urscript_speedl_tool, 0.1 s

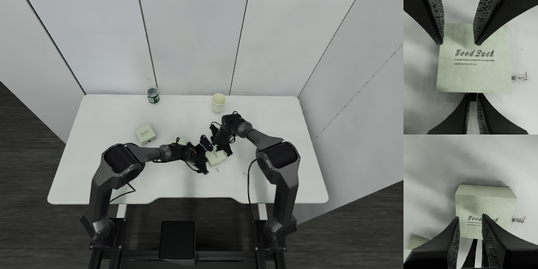R 88 875 468, -18 98 4, 51 13 -85, 26. L 35 918 423, 45 86 24, 48 -1 -88, 9. Camera 941, 2 85 52, 100 -3 0

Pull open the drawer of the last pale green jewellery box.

speedl(in_tool([0.000, 0.000, 0.000, 0.00, 0.00, 0.00]), a=5) # right
rq_move(191) # right
speedl(in_tool([0.005, -0.027, -0.004, -0.21, 0.01, 0.32]), a=5) # left
rq_move(240) # left
